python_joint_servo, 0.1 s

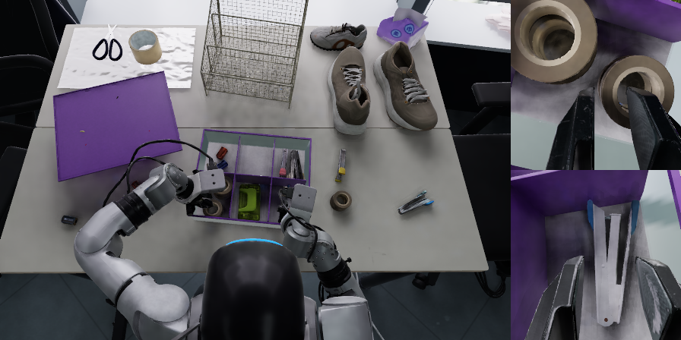R joints -21 -18 20 -34 84 45 -86, 276 -93 35, 70 -4 -72, -21 -97 -15, 31. L joints -68 64 -61 -5 -35 44 -53, 281 112 37, 4 -43 -90, -98 -19 5, 18. Camera -2 7 851, 41 -1 -91, 1 -100 1
right.servo_j([-0.369, -0.321, 0.347, -0.595, 1.459, 0.783, -1.493])
right.gripper.move(0.031)
left.servo_j([-1.185, 1.117, -1.059, -0.081, -0.612, 0.773, -0.924])
left.gripper.move(0.018)

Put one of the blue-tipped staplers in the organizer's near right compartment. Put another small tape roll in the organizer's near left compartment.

right.servo_j([-0.367, -0.318, 0.354, -0.599, 1.460, 0.784, -1.493])
left.servo_j([-1.190, 1.120, -1.053, -0.092, -0.613, 0.777, -0.925])
left.gripper.move(0.017)
